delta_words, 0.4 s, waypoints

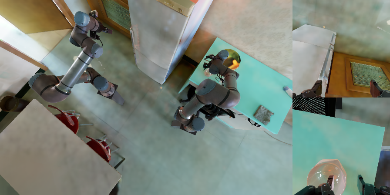R 612 1287 541, 0 100 0, -91 0 41, 47. L -315 936 722, 18 88 44, -92 0 38, 88. Camera 1366, 0 98 20, 100 0 0

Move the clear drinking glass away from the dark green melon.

R down 23 near 1 close 7
